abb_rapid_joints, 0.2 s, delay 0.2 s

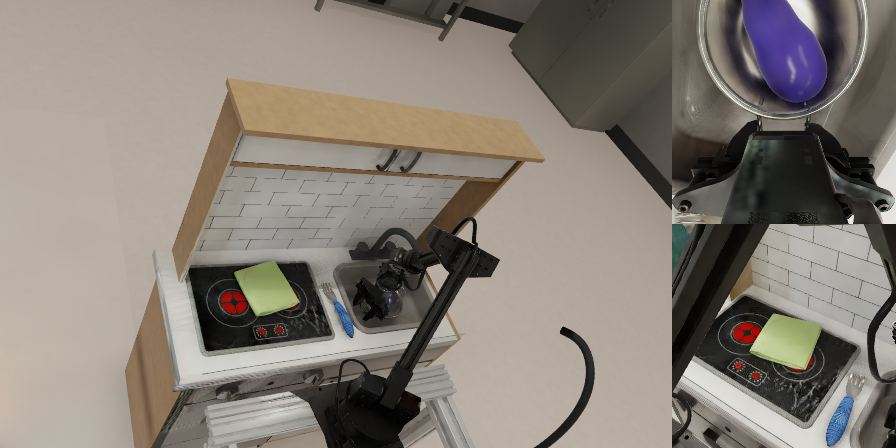R joints -34 35 24 -1 32 40, 258 -171 40, -1 1 -100, -96 -28 1, 35. Camera -204 498 916, 53 -52 -67, -32 -85 41
MoveAbsJ [-34.2,35.5,23.8,-0.6,31.6,39.5], vmax, fine, tool0;
g_MoveTo 35.0;

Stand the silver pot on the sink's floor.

MoveAbsJ [-34.1,38.1,23.2,-0.4,29.7,40.0], vmax, fine, tool0;
g_MoveTo 0.0;
